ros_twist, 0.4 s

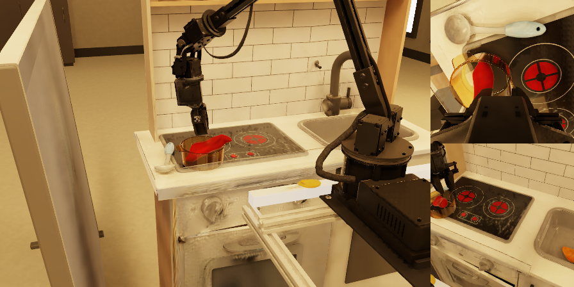R 280 189 137, -9 -10 -99, 95 -30 -6, 21. Camera -479 381 442, 88 -26 -40, -28 -96 1

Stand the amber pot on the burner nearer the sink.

twist: {linear: {x: 0.006, y: -0.003, z: -0.017}, angular: {x: 0.14, y: 0.01, z: 0.01}}
gripper: {position: 0.018}
